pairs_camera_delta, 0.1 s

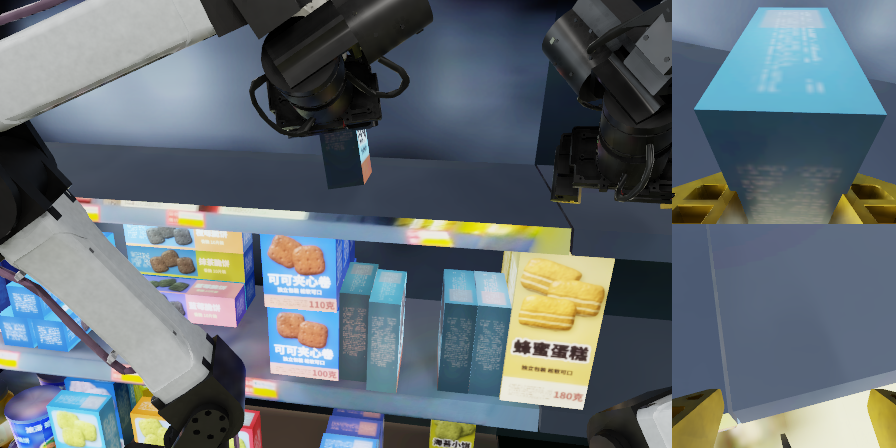R 297 -29 579, 35 35 87, 91 8 -40, 76. L 0 -118 593, 14 3 99, 98 -13 -14, 34. Camera 487, 0 -93 -38

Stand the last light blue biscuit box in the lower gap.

R: position x=-9 y=-12 z=+1 rotation rx=+2.4 ry=-3.0 rz=+2.2 grip=+1 | L: position x=+22 y=-6 z=-27 rotation rx=+1.7 ry=+5.7 rz=-0.5 grip=-11
